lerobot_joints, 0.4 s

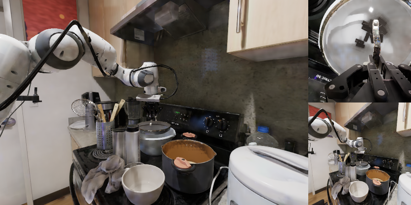R joints 18 24 -5 -86 6 120 -22, 704 186 200, 15 11 -98, -52 85 1, 13. Camera 159 -478 409, 64 76 -12, 77 -64 0
{"j1.pos": 17.8, "j2.pos": 24.4, "j3.pos": -5.0, "j4.pos": -86.3, "j5.pos": 6.3, "j6.pos": 120.4, "j7.pos": -22.4, "grip.pos": 15}

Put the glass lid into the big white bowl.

{"j1.pos": 18.0, "j2.pos": 28.2, "j3.pos": -4.2, "j4.pos": -89.3, "j5.pos": 6.7, "j6.pos": 128.8, "j7.pos": -22.2, "grip.pos": 0}
